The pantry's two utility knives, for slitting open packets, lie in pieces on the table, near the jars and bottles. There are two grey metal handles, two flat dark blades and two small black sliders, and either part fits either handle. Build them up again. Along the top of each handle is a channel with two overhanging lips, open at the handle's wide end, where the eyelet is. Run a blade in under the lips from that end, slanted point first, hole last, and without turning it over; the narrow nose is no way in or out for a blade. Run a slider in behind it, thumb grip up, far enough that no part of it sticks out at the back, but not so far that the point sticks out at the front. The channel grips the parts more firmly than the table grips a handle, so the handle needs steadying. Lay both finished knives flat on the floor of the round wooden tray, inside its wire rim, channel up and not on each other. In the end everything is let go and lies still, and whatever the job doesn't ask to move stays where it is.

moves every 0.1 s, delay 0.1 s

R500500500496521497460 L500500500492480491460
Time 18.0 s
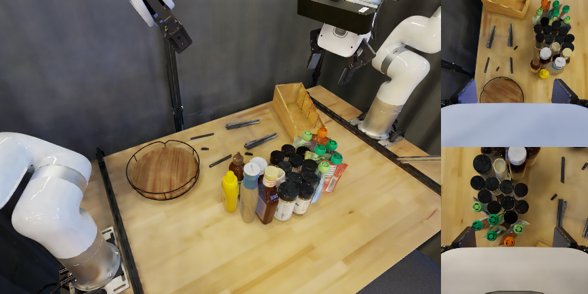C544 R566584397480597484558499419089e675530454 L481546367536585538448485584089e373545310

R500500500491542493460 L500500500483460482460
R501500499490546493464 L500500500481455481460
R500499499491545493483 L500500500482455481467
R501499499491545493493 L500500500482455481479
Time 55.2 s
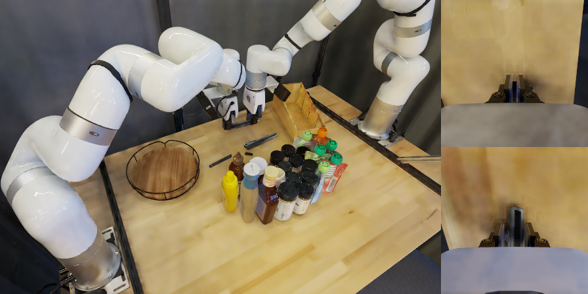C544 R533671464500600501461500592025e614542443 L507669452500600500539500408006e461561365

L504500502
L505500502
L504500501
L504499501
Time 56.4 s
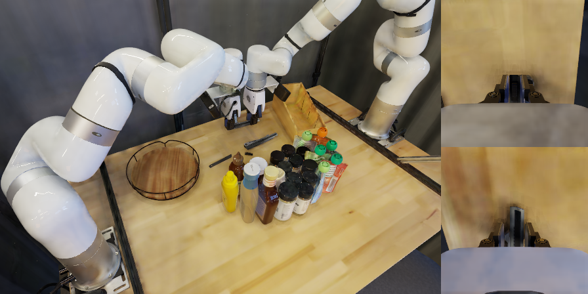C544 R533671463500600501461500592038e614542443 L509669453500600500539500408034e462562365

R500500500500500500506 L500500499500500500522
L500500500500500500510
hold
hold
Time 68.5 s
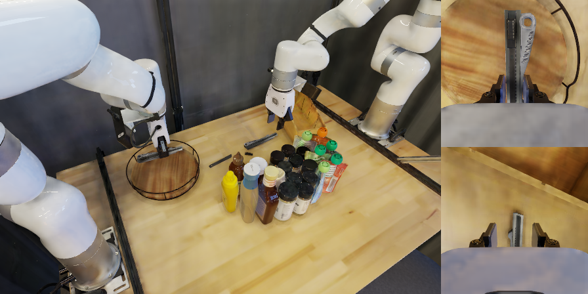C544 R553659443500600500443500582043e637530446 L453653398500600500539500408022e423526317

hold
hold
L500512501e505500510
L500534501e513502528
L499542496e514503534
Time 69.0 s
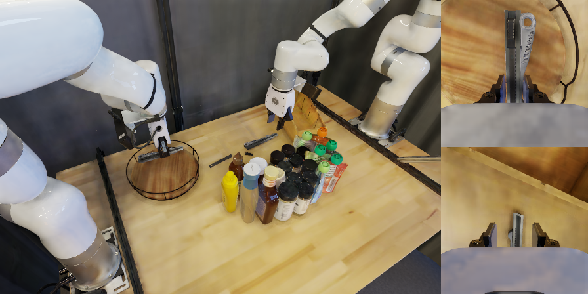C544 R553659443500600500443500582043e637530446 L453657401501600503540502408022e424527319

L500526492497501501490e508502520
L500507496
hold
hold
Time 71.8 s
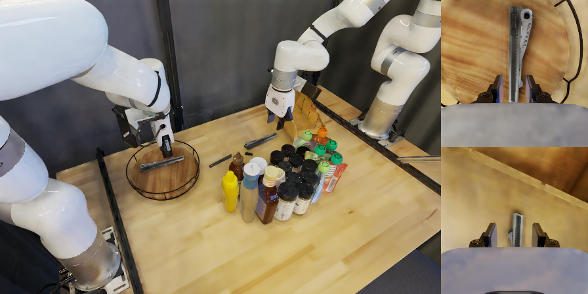C544 R553659443500600500443500582043e637530446 L460653401500600500545501411028e426527320

L559504508500493500500e516504531
L562505506500493500500e519506530
L560507500499494500500e520507527
L549507498499495500500e518507521
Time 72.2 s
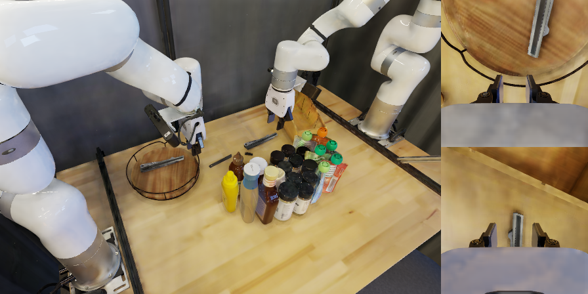C544 R553659443500600500443500582043e637530446 L484654402499600500555500416028e432529330

L529505499e512505513
L511502501e505502505
L502501500
hold
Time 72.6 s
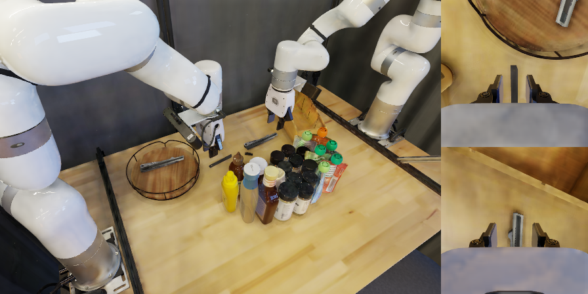C544 R553659443500600500443500582043e637531446 L492655402499600500557500418028e436530334

hold
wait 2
R494512496e487504494
R486535490e465513483
R488544489e459517480
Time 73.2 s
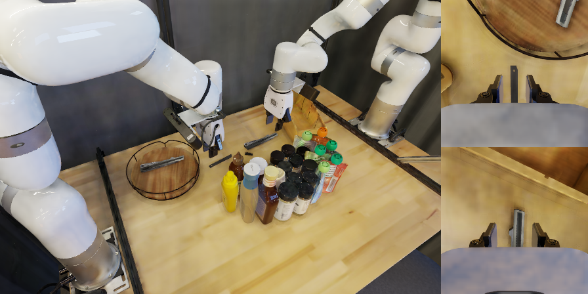C544 R551662441498600499444500583043e634531445 L492655402499600500557500418028e436530334

R498527495e477511489
R500507500
hold
hold
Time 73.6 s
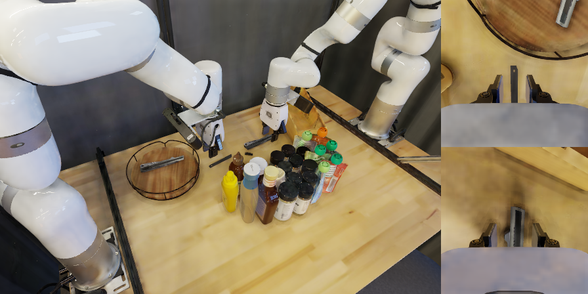C544 R549671439500600500443500582043e625535440 L492655402499600500557500418028e437531337

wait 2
L501517501e506504510
L500550500e517513529
L497560495e520517534
L494537491497499502500e512511519
L498510497
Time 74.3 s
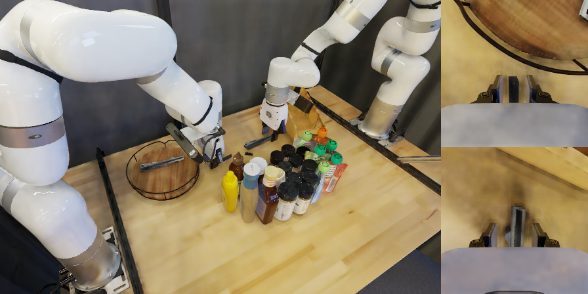C544 R549671439500600500443500582043e625535441 L491672402499600499557500418028e441534343

hold
hold
hold
hold
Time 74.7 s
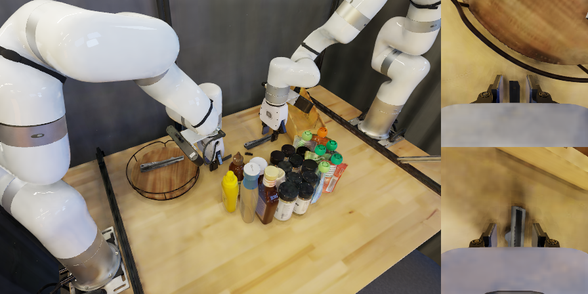C544 R549671439500600500443500582043e625535441 L492672402499600500557500418028e442535344

R500500500500500500460 L500500499500500500481
R500500500500500500460 L500500499500500500481
R500500500500500500467 L499500500500500500487
R500500500500500500476
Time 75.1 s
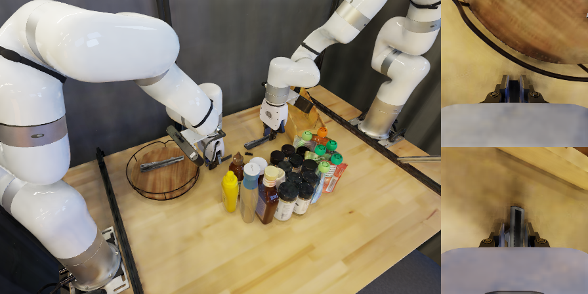C544 R549671439500600500443500582025e625535441 L492672402499600500557500418013e441535344

R500500500500500500476
R500500500500500500476
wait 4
L500494500
L500488500
L502485501
L503491501
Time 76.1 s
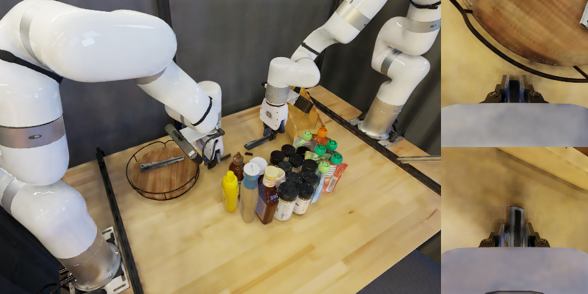C544 R549671439500600500443500582025e625535441 L491669401499600499557500418013e441534343

L502496502
L501499501
L502499501
L502499501
L502499501
hold
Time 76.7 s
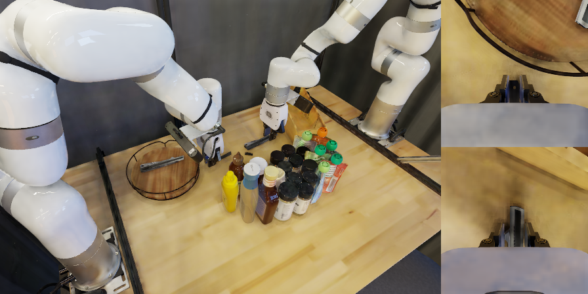C544 R549671439500600500443500582025e625535441 L491668402499600500557500418013e440533342

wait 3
R500500500500504500490e500500500
R500500500500513500490e500500500
R500500500500518500490e500500500
R500500500500514500490e500500500
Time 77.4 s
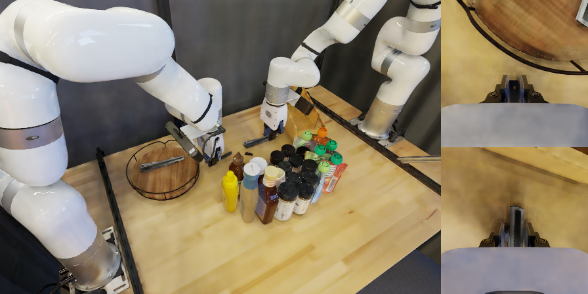C544 R549671439500600500458500591025e625535441 L492668402499600500557500418013e440533342

R500500500500506500490e500500500
hold
hold
hold
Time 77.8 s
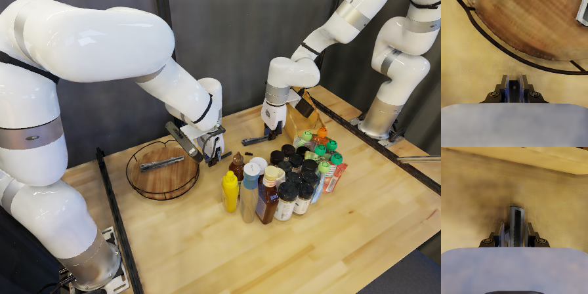C544 R549671439500600500463500593025e625535441 L492668402499600500557500418013e441534343

hold
L504500510500504500500e503503506
L513500533500514500500e510511520
L518501552500520499500e515519531
L514503547501514499500e512518527
L505503523501505500500e506509514
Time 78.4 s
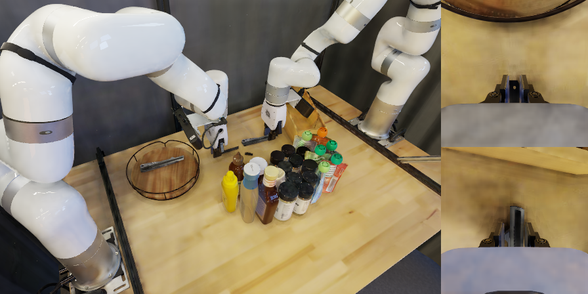C544 R549671439500600500463500593025e625535441 L497668417500600500537500407013e444538349

L502501505
hold
hold
hold
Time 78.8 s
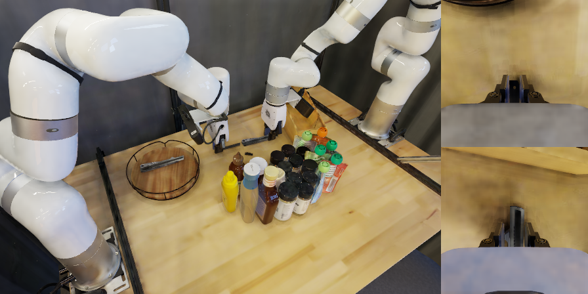C544 R549671439500600500463500593025e625535441 L498668419500600500536500407013e445540352

hold
L501503500
L502506501
L503505501
L503502502
L505500503
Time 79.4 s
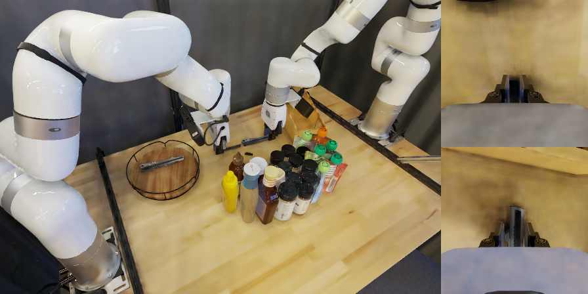C544 R549671439500600500463500593025e625535441 L499670419500600500536500407013e446541353

L506500503
L508500504
L508500505
L510500505
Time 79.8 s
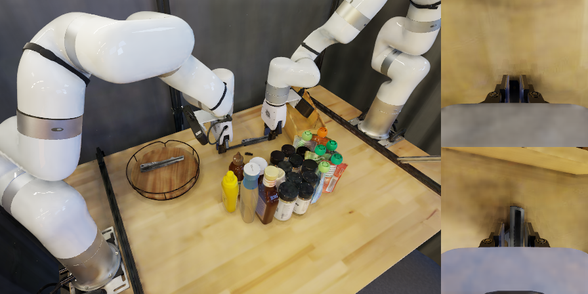C544 R549671439500600500463500593025e625535441 L502670420500600500536500407013e447542354

L512500506
L514500506
L514500506
L514500506
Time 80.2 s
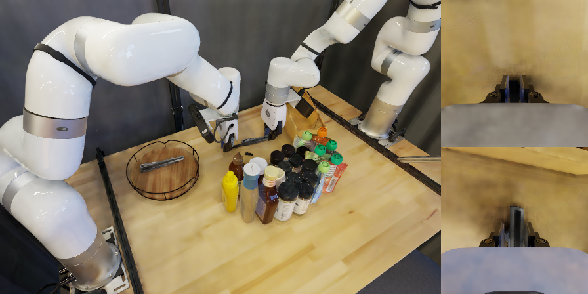C544 R549671439500600500463500593025e625535441 L507670422500600500536500407013e449544356

L509501504
L508501504
L509500504
L510500505
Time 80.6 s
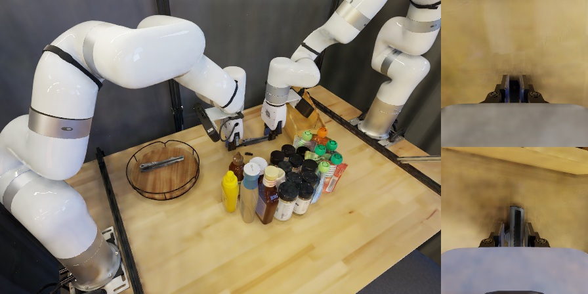C544 R549671439500600500463500593025e625535441 L511670424499600500536500407013e451546357

L509500504
L508500504
L508500504
L507500503
